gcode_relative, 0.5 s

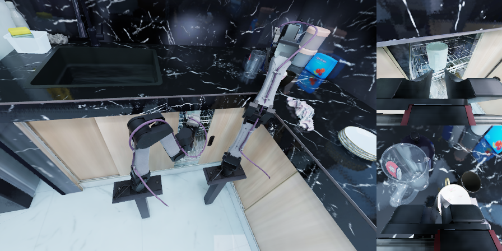R 306 -463 89, 70 -51 -50, -50 -85 17, 9. L 249 -78 -187, 91 -38 16, -38 -92 -1, 33. Camera -331 150 416, 65 -24 -72, -22 -97 11

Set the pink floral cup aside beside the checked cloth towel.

T1 G91 G1 X0.4 Y0.3 Z-1.3 A-0.1 B0.2 C-0.2 S0.0
T2 G91 G1 X0.0 Y0.0 Z0.0 A0.0 B0.0 C0.0 S34.2
